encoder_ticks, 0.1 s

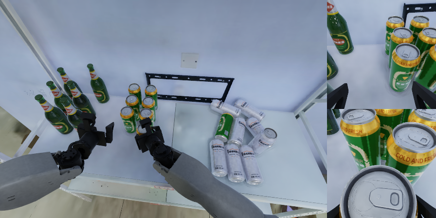R joints -19 -15 62 99 -38 -31 -30, 503 204 124, 70 52 -49, 59 -80 0, 66. L joints -25 80 -18 -124 68 -11 -37, 473 368 201, 93 -1 -36, -1 -100 -1, 80. Torso joints -37. Base. Head 8 52. Camera 149 68 767, 61 9 -79, 15 -99 0
1828,1880,2755,3169,1614,1700,1704,66,1764,2953,1839,635,2824,1919,1624,80,-37,0,0,2048,2139,2643

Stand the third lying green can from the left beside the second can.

1828,1880,2758,3169,1610,1698,1712,81,1764,2953,1839,635,2824,1919,1624,81,-37,0,0,2048,2139,2644
